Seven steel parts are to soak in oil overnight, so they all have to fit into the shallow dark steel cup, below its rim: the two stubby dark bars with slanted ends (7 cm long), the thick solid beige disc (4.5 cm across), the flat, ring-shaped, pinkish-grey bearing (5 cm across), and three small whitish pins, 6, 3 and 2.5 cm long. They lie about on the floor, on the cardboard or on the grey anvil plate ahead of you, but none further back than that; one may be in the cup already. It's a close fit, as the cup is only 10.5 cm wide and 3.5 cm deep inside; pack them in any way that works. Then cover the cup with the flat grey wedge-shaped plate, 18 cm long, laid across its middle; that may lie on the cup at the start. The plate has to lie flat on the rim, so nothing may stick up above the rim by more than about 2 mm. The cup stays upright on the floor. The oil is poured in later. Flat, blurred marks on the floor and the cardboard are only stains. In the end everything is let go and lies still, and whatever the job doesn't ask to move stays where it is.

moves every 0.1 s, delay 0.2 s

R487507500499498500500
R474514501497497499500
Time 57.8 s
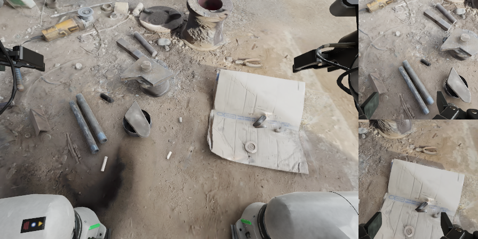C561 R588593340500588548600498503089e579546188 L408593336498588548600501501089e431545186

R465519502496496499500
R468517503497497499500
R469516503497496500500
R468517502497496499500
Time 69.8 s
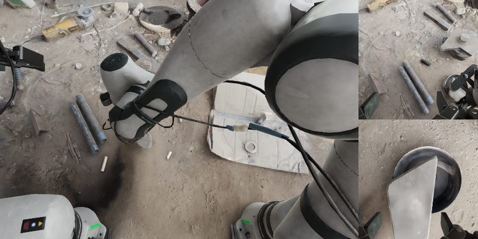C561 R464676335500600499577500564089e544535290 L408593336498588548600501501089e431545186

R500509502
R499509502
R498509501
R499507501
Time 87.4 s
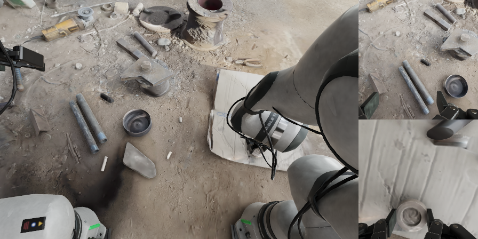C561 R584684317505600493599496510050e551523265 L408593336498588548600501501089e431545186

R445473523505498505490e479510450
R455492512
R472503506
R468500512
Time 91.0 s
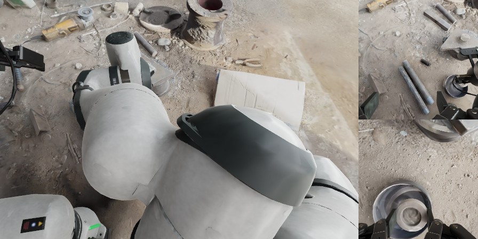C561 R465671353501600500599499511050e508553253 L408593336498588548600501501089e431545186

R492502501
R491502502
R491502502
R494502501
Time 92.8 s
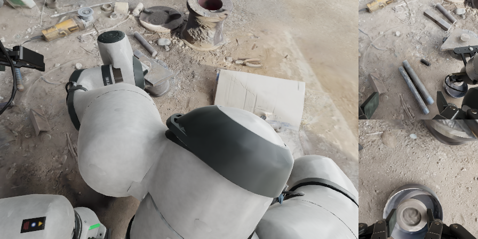C561 R460673354501600499599499511050e505557255 L408593336498588548600501501089e431545186

R500522501
R499513501
R499509502
R500509502
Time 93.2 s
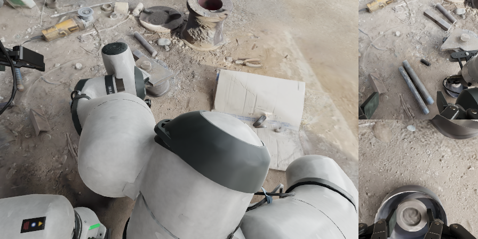C561 R461681353501600499599499511050e503560256 L408593336498588548600501501089e431545186

R500510502
R500506502
R499504501
R499505502
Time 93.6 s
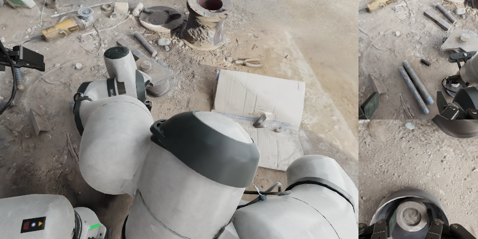C561 R461685353501600499599499511050e502563257 L408593336498588548600501501089e431545186

R500508502
R499508502
R499505501
R500504501
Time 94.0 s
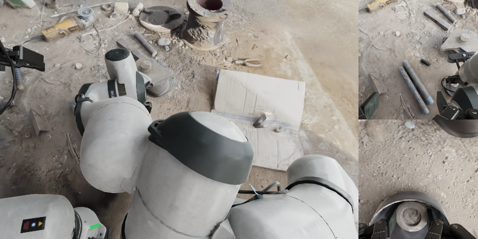C561 R461687354501600499599499511050e502564258 L408593336498588548600501501089e431545186

R500504501
R500504501
R500504501
R500504501
R500504501
R500504501
R500504501
R500504501
R500504501
R500504501
R500504501
R500504501
R500504501501501500514 L500500500500500500460
R500504501501501500506 L500500500500500500460
R500503501501500500506 L500500500500500500462
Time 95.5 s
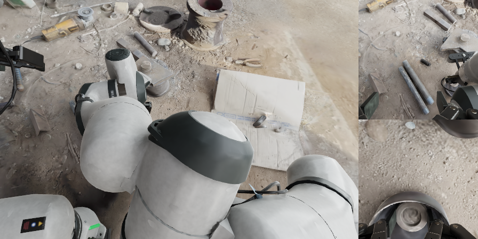C561 R460687354501600499599500511050e502564258 L408593336498588548600501501088e431545186

L500500500500500500473
R500485500 L500500500500500500483
R500469500 L500500500500500500493
R501458498
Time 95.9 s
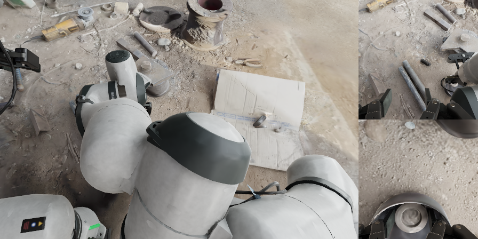C561 R460688355501600500599499511056e502564257 L408593336498588548600501501052e431545186

R502472496
R508478497500501499500
R513475498
R512470497500501500500
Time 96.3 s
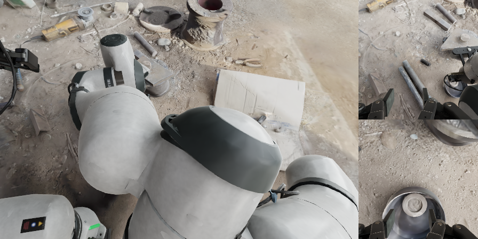C561 R460675355500600500599500511056e505558255 L408593336498588548600501501048e431545186

R521480495499504500500
R531494496500507499500
R538500496500508499500
R534498495500507501500
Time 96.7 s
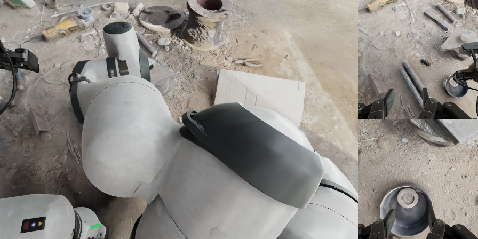C561 R467667355500600500600500507056e509552253 L408593336498588548600501501048e431545186

R535499496500507500500 L503512507498496499500
R536500496500507500500 L506524513496492498500
R534500495500506500500 L507532519495490498500
R534499495500506501500 L506530519496489497500
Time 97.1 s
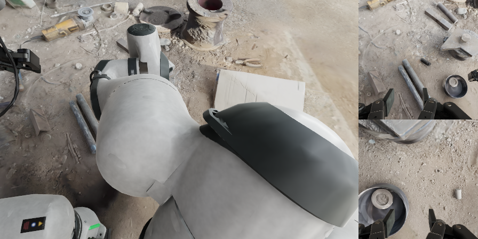C561 R482667354501600500600499495056e512548251 L409596337498589546600500505048e431543188

R535500496500507501500 L506528516496490497500
R535500496500507500500e505495493 L507529516495490498500
R534500495500506500500e504496493 L507529517495490498500
R533500495500506500500 L506528519496490498500
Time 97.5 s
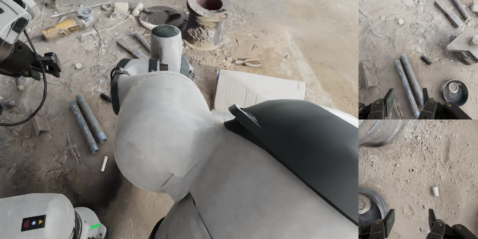C561 R496667353500600500599500485056e514545249 L412609344495592539598497520048e432532201

R535500496500507500500 L507528518496490497500
R535500497500507500500 L507529517495490497500
R534500495500506501500 L507528518495490497500
R534501495500506501500 L506527519496490498500
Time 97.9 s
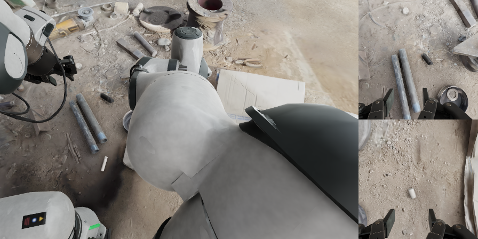C561 R510667353501600500597499475056e516543248 L415621350493595532594495534048e433523217

R534500495500506500500 L507528518496490498500
R534500496500506500500 L507529517495490498500
R533500496500507500500 L506529518495490498500
R534501495500507501500 L505529518495490498500
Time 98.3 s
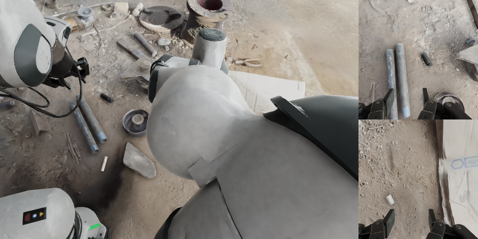C561 R523667352500600500594499467056e518541249 L418632356493596526588494547048e433518232

R534501496500506501500 L506528518496490498500
R534501496500506501500 L506528518496490498500
R534501497500506500500 L507529518496490498500
R533501496500507500500 L507530517495491497500
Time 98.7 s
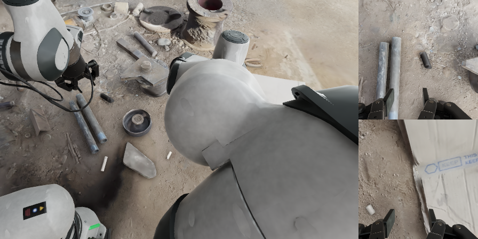C561 R537668351500600500591500458056e519540250 L420644362494598517580495560048e429516251

R534501496500507500500 L507529518495491497500
R534501496500506501500 L506528518495490498500
R534501497500506501500 L506528518495490498500
R533502497499507501500 L507529518495490498500
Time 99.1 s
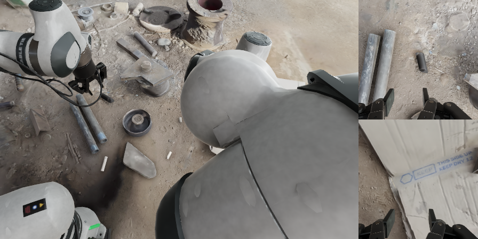C561 R553668350501600500585499447056e520539254 L423658370497600509569496572048e422520271

R534502496499507500500 L506529518495490498500
R533501496499506500500 L507529518495490498500
R534501496500506500500 L504516511497495499500
R534501496500506501500 L500505504
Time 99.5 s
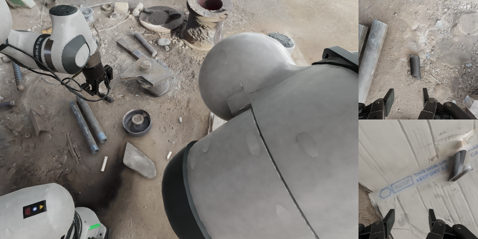C561 R567668350501600500579500439056e522538260 L426670376499600501557499582048e416526286

R531502496500506501500 L498496499
R525501497500505501500 L499498499
R519501498500503500500
R509501498
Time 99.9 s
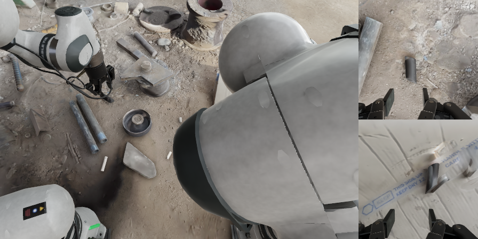C561 R581668349500600500573500432056e525537266 L427672378500600499555501583048e415529290

R508501498499502500500
R508502498
R511502498499502500500
R509501498
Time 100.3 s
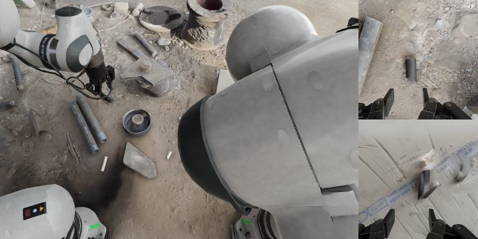C561 R586668349500600500571500429056e526537269 L427672378500600499555501583048e415529290

R506501498500501501500
R505501498500502501500
R507501498
R507501498
